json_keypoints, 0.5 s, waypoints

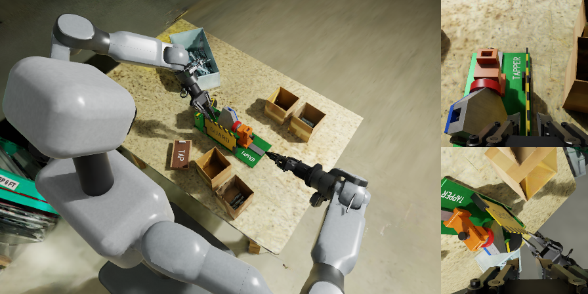R 466 -214 249, 12 92 -38, -68 36 64, 23. L 510 87 152, -1 -66 -76, -100 1 0, 23. Camera -47 -406 1143, 41 33 -85, 63 -77 0
{"right": {"points": [451.2, -323.6, 295.0, 480.7, -221.5, 235.3, 451.5, -206.1, 262.6]}, "left": {"points": [510.9, 165.6, 242.9, 488.6, 87.2, 152.3, 531.2, 86.8, 152.2]}}

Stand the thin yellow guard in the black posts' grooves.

{"right": {"points": [451.1, -323.7, 294.9, 481.2, -221.7, 234.9, 451.0, -205.8, 263.2]}, "left": {"points": [512.3, 228.8, 279.2, 489.9, 150.4, 188.4, 533.9, 150.2, 188.4]}}
